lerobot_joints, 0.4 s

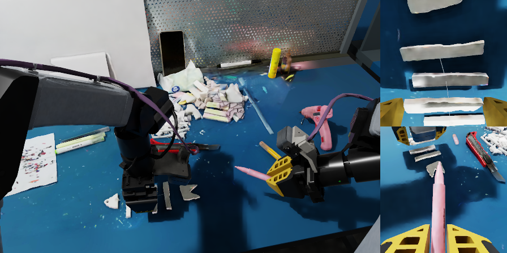R joints -28 96 51 -59 -57 -107, 261 -213 97, 28 80 -53, 94 -33 -1, 11. L joints -32 111 73 -49 2 57, 298 40 28, 1 -5 -100, -100 -2 -1, 67. Camera -90 -30 579, 72 -5 -69, -7 -100 0
{"right_j1.pos": -28.5, "right_j2.pos": 96.0, "right_j3.pos": 50.6, "right_j4.pos": -59.2, "right_j5.pos": -57.1, "right_j6.pos": -106.8, "right_grip.pos": 11, "left_j1.pos": -31.8, "left_j2.pos": 111.2, "left_j3.pos": 72.8, "left_j4.pos": -49.4, "left_j5.pos": 1.9, "left_j6.pos": 56.9, "left_grip.pos": 73}

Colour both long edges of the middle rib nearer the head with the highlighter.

{"right_j1.pos": -28.5, "right_j2.pos": 95.9, "right_j3.pos": 50.6, "right_j4.pos": -59.2, "right_j5.pos": -57.1, "right_j6.pos": -106.8, "right_grip.pos": 0, "left_j1.pos": -32.0, "left_j2.pos": 111.7, "left_j3.pos": 71.6, "left_j4.pos": -49.1, "left_j5.pos": -0.3, "left_j6.pos": 55.9, "left_grip.pos": 68}
